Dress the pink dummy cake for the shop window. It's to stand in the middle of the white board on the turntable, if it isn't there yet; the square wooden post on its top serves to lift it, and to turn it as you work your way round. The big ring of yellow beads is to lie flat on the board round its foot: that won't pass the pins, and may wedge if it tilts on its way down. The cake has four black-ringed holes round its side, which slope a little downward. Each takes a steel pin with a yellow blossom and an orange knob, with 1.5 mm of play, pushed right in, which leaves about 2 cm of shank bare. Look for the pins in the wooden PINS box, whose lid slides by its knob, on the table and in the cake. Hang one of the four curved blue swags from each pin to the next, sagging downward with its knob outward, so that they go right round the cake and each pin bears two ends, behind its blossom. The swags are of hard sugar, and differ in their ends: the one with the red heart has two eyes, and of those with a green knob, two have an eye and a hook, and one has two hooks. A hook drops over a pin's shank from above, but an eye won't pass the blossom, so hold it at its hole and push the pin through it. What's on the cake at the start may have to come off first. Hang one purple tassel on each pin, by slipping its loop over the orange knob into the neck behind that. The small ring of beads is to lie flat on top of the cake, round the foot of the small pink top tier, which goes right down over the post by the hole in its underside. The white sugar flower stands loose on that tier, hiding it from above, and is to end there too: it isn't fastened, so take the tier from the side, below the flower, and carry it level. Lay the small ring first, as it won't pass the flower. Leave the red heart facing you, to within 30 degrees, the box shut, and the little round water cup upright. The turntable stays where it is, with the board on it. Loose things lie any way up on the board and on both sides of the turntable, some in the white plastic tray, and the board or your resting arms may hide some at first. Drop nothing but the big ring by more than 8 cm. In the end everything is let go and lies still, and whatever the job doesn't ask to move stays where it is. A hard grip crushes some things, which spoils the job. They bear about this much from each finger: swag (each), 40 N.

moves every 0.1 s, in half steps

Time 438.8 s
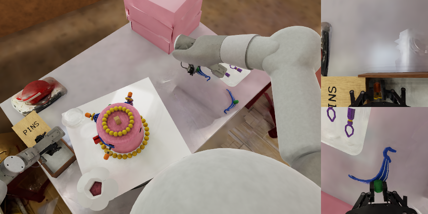C566 R542706394526593527453537420015e573603330 L392718314507579561566542438013e402613216

R480436474496526521490 L516444479
R483444476497522519490e530456495 L519434476
R485446477498520517490e523448494 L538414475503508499490
R487440482499520515490 L557402473505516498490
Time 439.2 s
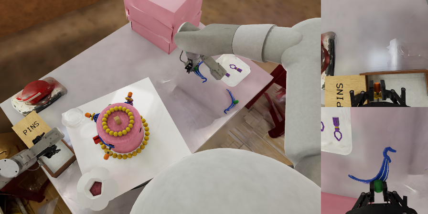C566 R538695387517596520435526429015e580595328 L399703309510579561563542435013e401606205

R478424468497530523490 L560392475505516498490e506480415
R471406456496540529490 L561392473504516500490e511490418
R472402458494542529490 L563388479507516499490
R474408464492542528490 L564390477507518499490
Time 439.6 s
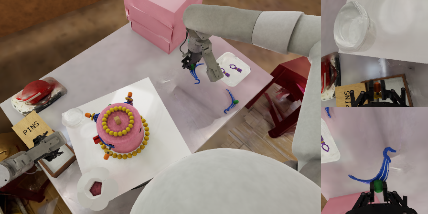C566 R531678377502599511413507450015e588585325 L413682303518578560555543428013e403603190

R476424467488542523490 L563388479506518501490
R479436471484544519490 L561388478506518501490
R482452477481544515490e516498495 L564388477506518501490
R482460482477544513490e514508498 L562390476506516501490
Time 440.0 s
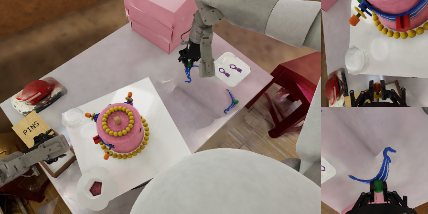C566 R527667371491600501403492477015e592580322 L425663298526577559545544423013e406602181

R482472477474546516490 L571398481505518498490
R483472480475544514490 L576408483505520498490
R485470481474544511490 L588424487501522498490
R485470481474546511490 L598434490499522497490
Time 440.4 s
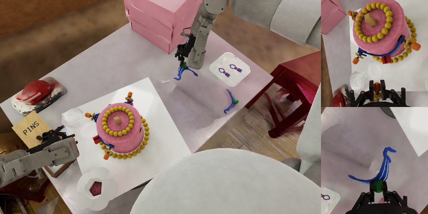C566 R522660365476596484404479519015e594580322 L445644294537575555534544417013e406601181

R483472480474544511490 L611448495497524496490
R484472478473544513490 L617460496496526495490
R484472478473544513490 L621466497495526497490e481486576
R483470476473544513490 L623466498495526497490e484488587
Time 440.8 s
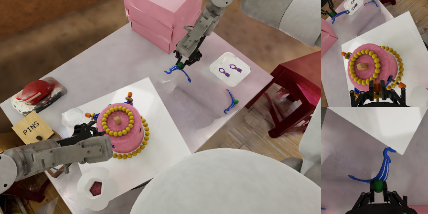C566 R518654361461589476419479554015e598581320 L469635293548576544520540410013e403596193

R479472471471542512490 L629470495495528493490
R478474468469538511490 L623468497495528493490
R476480463466534509490 L619474496495526497490
R473482457462532507490 L614480501496526498490
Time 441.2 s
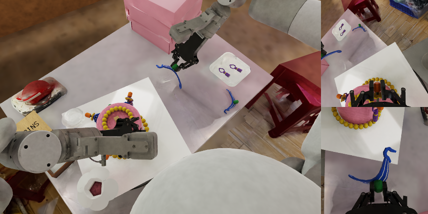C566 R512649354447578468439490579015e603582319 L494629292559575530503535406013e403591214

R470490449460528504490 L595516504497526505490e518494609
R470496444456524502490 L574548509499526511490e524506605
R468500436453518500490e500528509 L556572509500524513490
R467504433450516501490e499532511 L536584512501520519490
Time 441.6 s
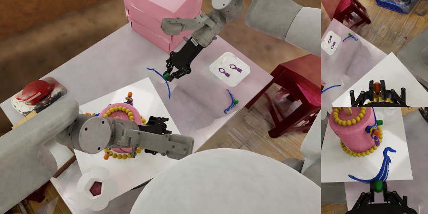C566 R506647344440567457453513587015e604585319 L507637294557579522486535408013e407590231

R466508426447514502490 L522568509500514513490
R466510426448512500490 L516546504498510508490e515516537
R464510425446510499490 L507522504
R463510424446512499490 L504506500
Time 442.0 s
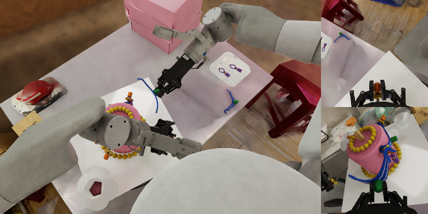C566 R497647327433543440462550578015e602591321 L510648295552583517476533409013e410592240

R468512432453510500490
R473508439457508500490
R480508456469506500490e503534504
R487506468479504501490e504530500
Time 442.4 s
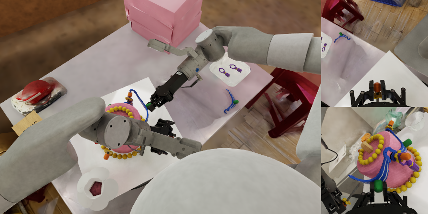C566 R492648317429526435467569564015e602597323 L510648295553583517476534409013e410592240

R495502484490502502490
R501502494
hold
hold
R491506495498498499490
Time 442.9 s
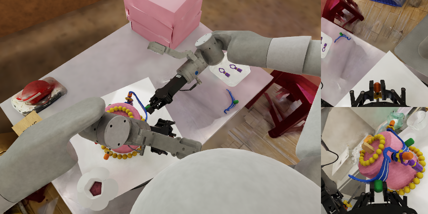C566 R491649316428524435467571562015e602598323 L510648295553583517476534409013e410592240

R480512490498496499490
R481516488
R488520494500496500490
R495522497
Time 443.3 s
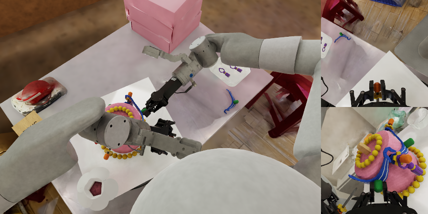C566 R488652314430524433466571561015e598600324 L510648295553583517476534409013e410592240

R497520496
R499514497
R500514500 L495500502502498501490
R500514500e502518501 L491500504
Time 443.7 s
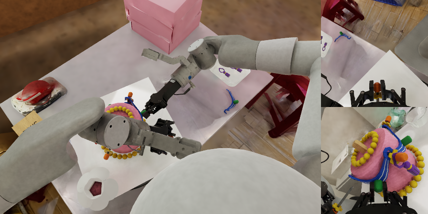C566 R488655314430524432465571561015e597601325 L510648296552583518477534409013e410592239

R501512498e503516499 L492500503
R500510500 L491500504499498502490
R500514500 L488500505
R498512499 L491500504
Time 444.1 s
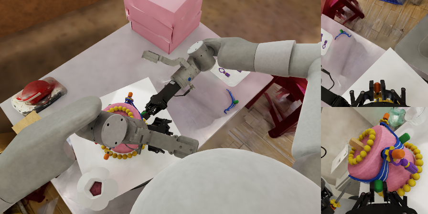C566 R488657314430524432465571561015e597603325 L508648297551584518477534409013e410592239

R501506498 L495502502
hold
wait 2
R501502498 L497502501499498502490
R499502497499502502490 L496502500
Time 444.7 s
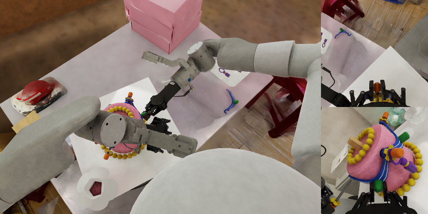C566 R488658314430524433465571561015e597603325 L507648297551584518478533408013e410591238

L493502501
L489502503
L487502504
L487502504
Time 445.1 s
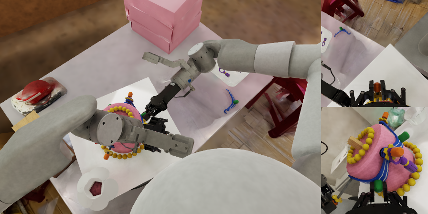C566 R488658314430524433465571561015e597604325 L505648297551584518478533408013e409592237

L487502504
L484502505
L481502506
L478504507
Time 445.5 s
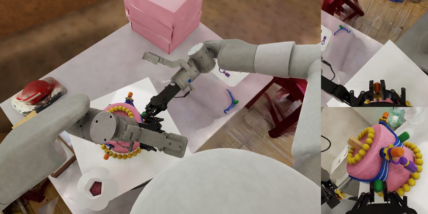C566 R488658314430523433465571561015e597604325 L502649298551584518478533408013e408592236

L486502506
L487502504
L487502504
L484502505
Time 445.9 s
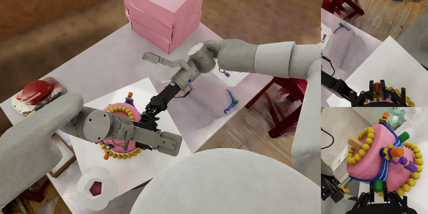C566 R488658314430523433465571561015e597604325 L499649299551584518478533408013e408592234

L486502506
L486502506
L488502505
L488502505
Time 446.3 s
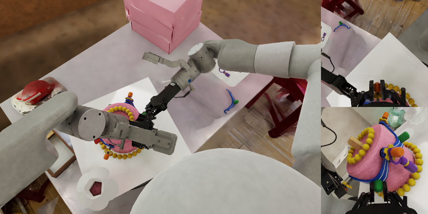C566 R488658314430523433465571561015e597604325 L497650300551584518478533408013e407592233

L492500503
Re503510499 L496500503
Re503510499
hold
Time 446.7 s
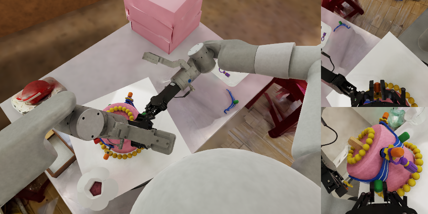C566 R488658314429523433465571561015e597605325 L497650300551584518478533408013e407593233

hold
hold
hold
R500500500500500500519 L497500501502500501514
R500500500500500500519 L497500501502500501513
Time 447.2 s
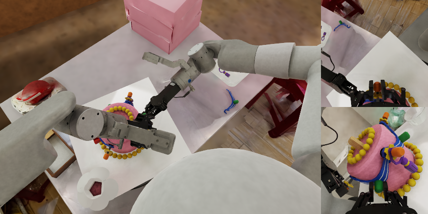C566 R488658314429523433465571561024e598605325 L496650300550584519478533408018e407593232

R500500500500500500515 L500500500500500500510
hold
hold
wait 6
R513496514 L490484497
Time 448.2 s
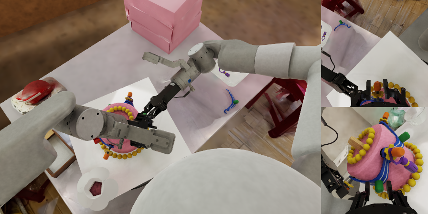C566 R488657314430523433465571561033e598605325 L496649300550584518477533408024e407592232

R527492525 L481470493
R544492545502502496500 L471452496502490496500
R554494553503504495500 L466444496502484496500
R571516566511512488500 L464442499498468495500
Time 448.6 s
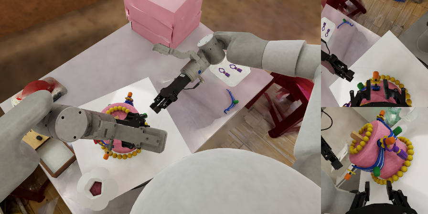C566 R498657322430527434469571563033e602603323 L491640298551584521487532406024e405590225

R589538571518518478500 L468442501497456492500
R599544578519522472500e564498463 L468444501498450490500
R598542576520520474500e558504462 L469446500497448489500
R596544575519520476500 L463450501497448489500
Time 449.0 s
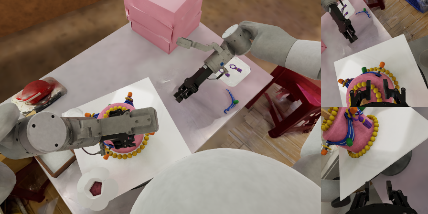C566 R518667337430550449491565576033e614602316 L485630298546581536524527407024e403590216

R598548576518522473500 L462452503498448490500
R598546576521522473495 L448468509497446489484
R599546574521520473495 L437484512497448489484
R599544574520520474500 L418508518494448490489
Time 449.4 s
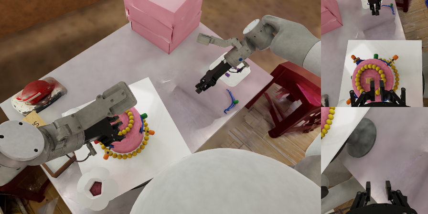C566 R536677350435568466512554583029e620601311 L476624299537579548556522420009e402592210

R598546576520520474500 L407524524492446489500
R599546574518520473500 L395538529492446489500
R598546571519520472500e515512485 L388546530492446489500
R600548572521520473500e514514487 L384554528490446488500
